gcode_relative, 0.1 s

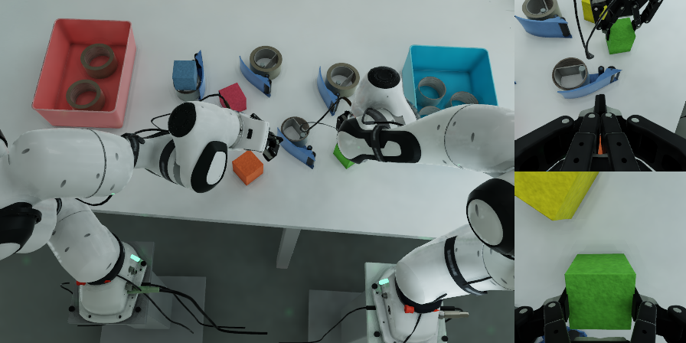R 349 -231 41, 0 1 -100, -78 -63 -1, 61. L 288 -22 175, 32 -56 -77, -87 -49 0, 0. Camera -246 -4 1195, 40 2 -92, 8 -100 1

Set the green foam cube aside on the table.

T1 G91 G1 X0.0 Y0.2 Z0.6 A0.1 B-0.1 C0.0 S82.0
